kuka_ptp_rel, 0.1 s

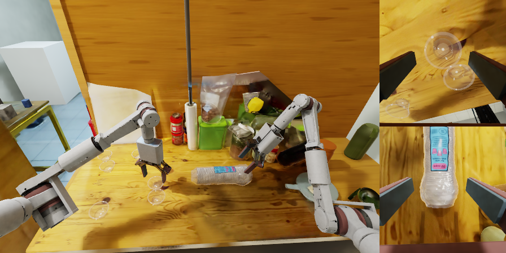R joints 152 -82 -88 -65 36 126 -77, 631 -231 89, 0 45 -89, 100 2 0, 77. L joints -143 -90 147 -85 -47 113 -44, 599 125 53, 0 0 -100, -36 -93 0, 77. Torso joints 429. Base. Camera 109 0 623, 83 -2 -55, -2 -100 0

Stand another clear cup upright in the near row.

R: GRIP(78.2)
L: PTP_REL {A1 0.56, A2 0.01, A3 0.01, A4 -0.03, A5 0.64, A6 -0.40, A7 0.08}
L: GRIP(78.2)
